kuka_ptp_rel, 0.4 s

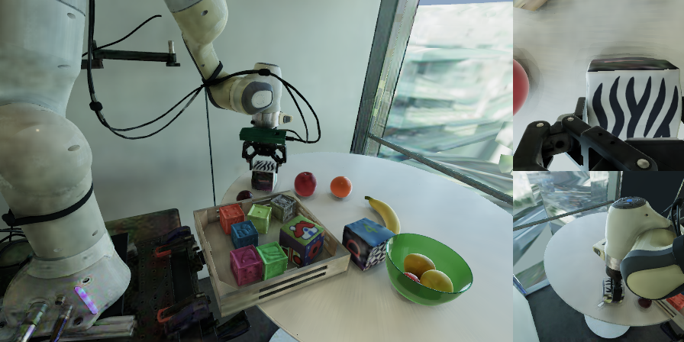R joints 28 20 -2 -126 1 146 -29, 499 252 63, 0 0 -100, -83 56 0, 87. Camera 188 -454 480, 33 82 -48, 93 -36 2

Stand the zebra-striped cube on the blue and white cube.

GRIP(47.6)
